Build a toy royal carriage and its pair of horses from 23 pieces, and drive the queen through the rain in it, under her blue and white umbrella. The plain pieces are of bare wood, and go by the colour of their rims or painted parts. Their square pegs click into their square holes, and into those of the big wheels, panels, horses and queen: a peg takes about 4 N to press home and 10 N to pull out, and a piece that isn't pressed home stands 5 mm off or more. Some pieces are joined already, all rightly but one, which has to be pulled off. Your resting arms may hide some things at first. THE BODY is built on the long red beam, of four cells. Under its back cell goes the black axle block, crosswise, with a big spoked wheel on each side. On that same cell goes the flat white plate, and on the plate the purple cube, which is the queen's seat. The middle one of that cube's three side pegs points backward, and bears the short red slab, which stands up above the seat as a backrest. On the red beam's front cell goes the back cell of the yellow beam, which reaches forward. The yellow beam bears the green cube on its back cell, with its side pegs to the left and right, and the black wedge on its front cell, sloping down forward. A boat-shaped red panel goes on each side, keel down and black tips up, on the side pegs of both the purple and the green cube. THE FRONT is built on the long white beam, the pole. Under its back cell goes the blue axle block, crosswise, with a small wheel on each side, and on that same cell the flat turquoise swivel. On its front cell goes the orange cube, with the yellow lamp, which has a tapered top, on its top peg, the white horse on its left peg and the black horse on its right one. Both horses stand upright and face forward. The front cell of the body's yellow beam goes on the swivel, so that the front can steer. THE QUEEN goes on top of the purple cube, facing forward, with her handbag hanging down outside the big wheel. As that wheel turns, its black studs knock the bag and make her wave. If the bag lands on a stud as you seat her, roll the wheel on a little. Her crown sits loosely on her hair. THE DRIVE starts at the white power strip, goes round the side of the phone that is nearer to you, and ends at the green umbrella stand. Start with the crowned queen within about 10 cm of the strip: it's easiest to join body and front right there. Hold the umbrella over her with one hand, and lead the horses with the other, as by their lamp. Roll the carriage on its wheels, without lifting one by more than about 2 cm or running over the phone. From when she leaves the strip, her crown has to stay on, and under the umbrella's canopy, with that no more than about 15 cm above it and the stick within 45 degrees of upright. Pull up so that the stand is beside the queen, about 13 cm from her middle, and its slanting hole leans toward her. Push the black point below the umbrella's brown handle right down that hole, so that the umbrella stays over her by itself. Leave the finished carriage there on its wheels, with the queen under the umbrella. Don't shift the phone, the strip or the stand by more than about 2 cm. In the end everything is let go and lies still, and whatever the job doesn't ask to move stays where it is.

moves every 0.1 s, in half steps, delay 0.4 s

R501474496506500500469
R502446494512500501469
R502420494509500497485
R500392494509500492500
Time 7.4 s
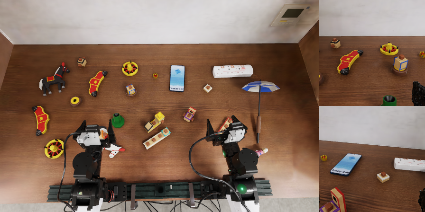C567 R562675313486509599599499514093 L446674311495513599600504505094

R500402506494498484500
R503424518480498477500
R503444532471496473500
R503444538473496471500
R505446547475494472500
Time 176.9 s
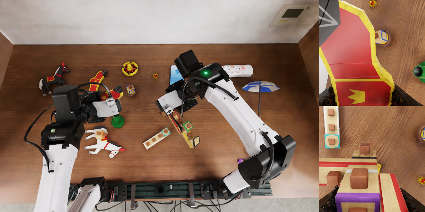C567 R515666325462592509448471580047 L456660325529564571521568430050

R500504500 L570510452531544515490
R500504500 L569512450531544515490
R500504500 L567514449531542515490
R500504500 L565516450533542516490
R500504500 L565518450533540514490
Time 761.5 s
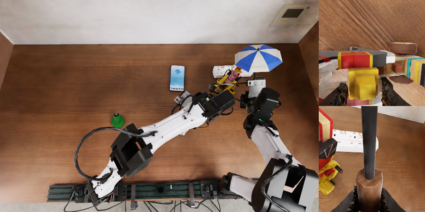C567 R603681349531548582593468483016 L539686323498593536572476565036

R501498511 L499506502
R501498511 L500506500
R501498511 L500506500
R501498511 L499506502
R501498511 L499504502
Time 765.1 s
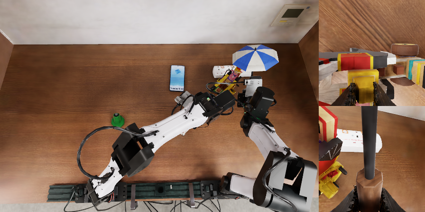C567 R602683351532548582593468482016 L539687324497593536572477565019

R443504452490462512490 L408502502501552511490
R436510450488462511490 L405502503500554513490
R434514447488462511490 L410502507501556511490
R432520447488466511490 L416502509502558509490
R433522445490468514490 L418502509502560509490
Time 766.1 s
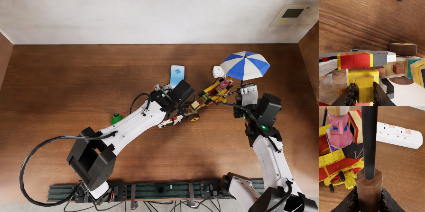C567 R585680337498559581597483514016 L516687328518593532595475520019

R409524448487486521490 L420500531505560506490
R437524460489492517490 L444500521505546506490
R440528462489496517490 L453498526505544504490
R435532460487498517490 L452498534506542502490
R446532463487500515490 L459498532506532502490
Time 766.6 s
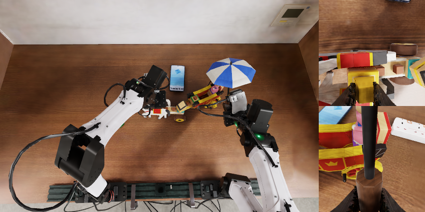C567 R568679329482561577595491529016 L501687336527593524596475489019

R449530468487504515490 L449498537506528502490
R443532468485504514490 L445498538506528502490
R454532472488504511490 L454498534506524502490
R452530478490506512490 L449498537508522502490
R446528480490508512490 L444500540505520504490
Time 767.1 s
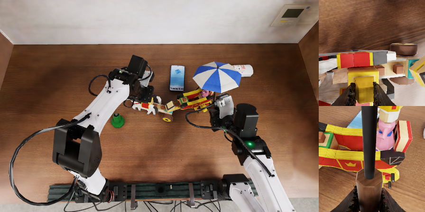C567 R555678325472560575594500534016 L492687341530593519592476470019

R458528481489506507490 L452498534505516504490
R458534486489508507490 L446500536506512502490
R448532491491508508490 L440498534506510502490
R459532490490506505490 L450500529506508502490
R461534493488508505490 L443500531505506504490
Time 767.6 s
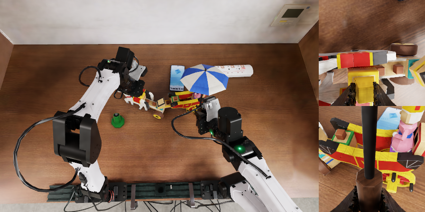C567 R540678321464559573592509538016 L483687347533593515588475460019

R448524499494508507490 L438498534503504503490
R456520500494506505490 L448498528
R455512503496506505490 L439500530506498502490
R445500511500506508490 L433498528506498502490
R453498511500504506490 L447498524
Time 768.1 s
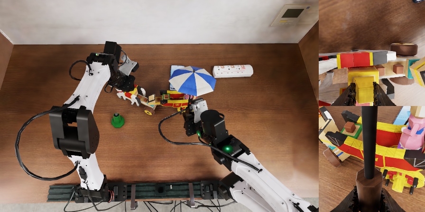C567 R528680320461558571591516537016 L474687352533593513586476456019

R452502513498504506490 L437498523503494503490
R443500517500502506490 L431498521503492503490
R455500512 L445498517503492503490
R452502513499500504490 L434498518503488503490
R441500516501498504490 L427498516501486502490
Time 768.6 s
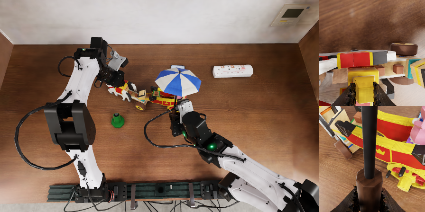C567 R516682320458558570590521538016 L463687358533593515587476457019

R423500519503494505490 L414498516501482502490
R423502519501494504490 L404498515503480503490
R427504520501494502490 L403500511503476503490
R427502520501492502490 L405500505501476502490
R427504520501490502490 L406498501501474502490
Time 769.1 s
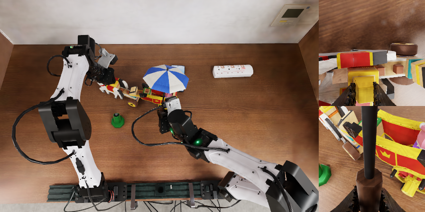C567 R502681323453555569588525540016 L451687361532593517590476464019

R427504520499488502490 L406498499501472504490
R428502518499484502490 L406500495501472504490
R428500518499480502490 L404500493499472504490
R428496518500476500490 L403500490499472502490
R430496519501472498490 L403498490501472502490
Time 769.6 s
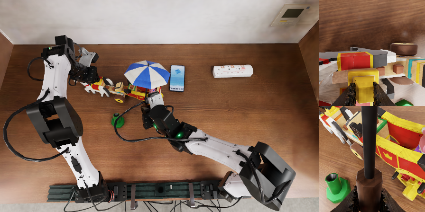C567 R486681327447552567585528545016 L433687362529593523594476477019

R432502518501470496490 L404498486499474504490
R436510519502470494490 L406500485499476504490
R457516510500476494490 L434500491501482504490
R464518508500480492490 L439500488501484502490
R466514511500482492490 L443500489499486502490
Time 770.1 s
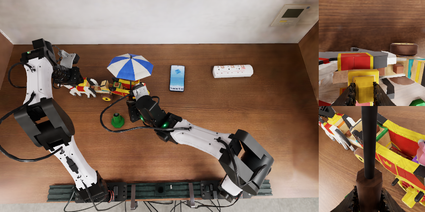C567 R471678333438549561578531553016 L416687361525593527597476493019

R467512513502484494490 L442500491499488502490
R472514510502484494490 L442500491501488502490
R477516506500486494490 L451500490501490504490
R479516506500488494490 L459500492499492504490
R484516506502490494490 L464500494499494502490
